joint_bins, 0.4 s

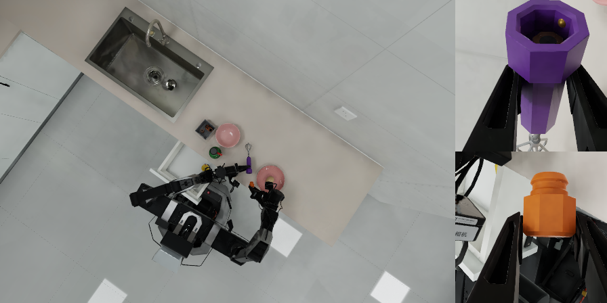R joints 5 117 -77 30 41 4, 384 -208 114, 25 68 -69, 20 -74 -65, 28. L joints -46 155 -98 -52 -6 74, 475 -138 89, 64 -77 -9, -28 -13 -95, 25. Camera 422 -28 1478, 5 3 -100, 49 -87 0

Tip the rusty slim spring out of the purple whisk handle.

99 118 149 88 81 110 0 140 87 103 208 125 140 0
